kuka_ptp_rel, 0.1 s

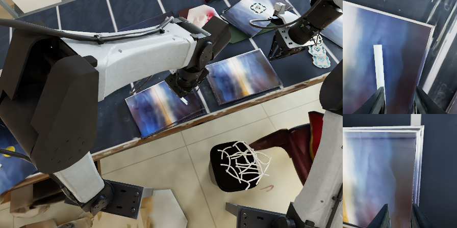R joints -3 145 133 -81 -18 -31, 480 -201 54, -3 30 -95, 47 -84 -28, 22. L joints -33 111 79 -52 -14 -84, 341 59 59, 22 16 -96, 78 -63 8, 29. Camera 58 1 562, 34 15 -93, 17 -98 -9

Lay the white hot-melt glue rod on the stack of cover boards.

R: GRIP(21.1)
L: PTP_REL {A1 -0.05, A2 0.10, A3 0.10, A4 -0.16, A5 0.04, A6 0.02}
L: GRIP(29.7)
